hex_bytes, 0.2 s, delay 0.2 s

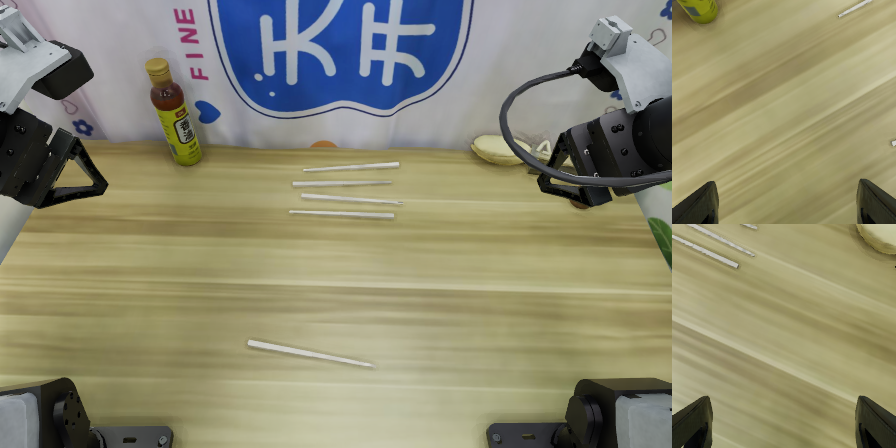R 247 308 302, -20 87 45, 92 1 40, 72. L -258 316 300, 25 88 41, 87 -2 -50, 67. Camera 555, 2 80 60, 100 -2 0

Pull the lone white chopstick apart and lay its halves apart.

7795F596B94184560E8577959949FA600856AF0969
